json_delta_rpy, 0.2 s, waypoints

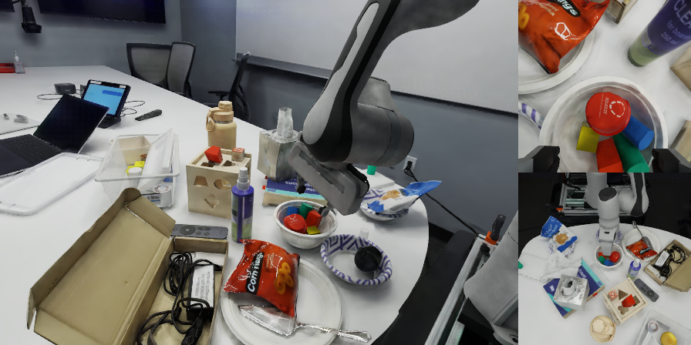R 382 76 121, 21 8 -97, 96 -19 20, 67. Camera 81 568 459, 62 -64 -44, -70 -71 6

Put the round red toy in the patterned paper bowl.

{"arm": {"position": {"x": 8.3, "y": 10.4, "z": -10.3}, "rotation": {"roll": 0.4, "pitch": -0.4, "yaw": 2.1}, "grip": 0.87}}
